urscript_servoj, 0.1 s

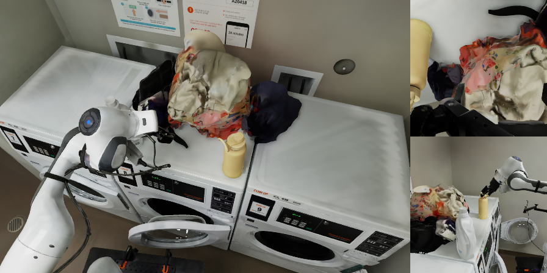R joints -45 -32 24 -109 4 119 18, 507 -135 312, 53 -35 -77, 61 79 7, 87. Camera -42 -334 1077, 57 5 -82, 9 -100 0
servoj([-0.7783, -0.5561, 0.4217, -1.8944, 0.0693, 2.0765, 0.3161])
rq_move(0)

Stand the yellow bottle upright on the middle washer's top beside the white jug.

servoj([-0.8175, -0.4465, 0.4062, -1.7620, 0.0272, 2.0053, 0.2908])
